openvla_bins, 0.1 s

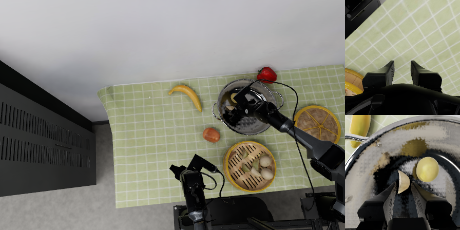R 296 -25 1073, -26 -5 97, 76 -63 17, 35. L 54 241 896, -2 18 98, -85 -52 8, 29. Camera 1058, 0 -26 -97

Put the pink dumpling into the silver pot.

130 129 122 128 128 128 89 128 128 128 128 128 128 77
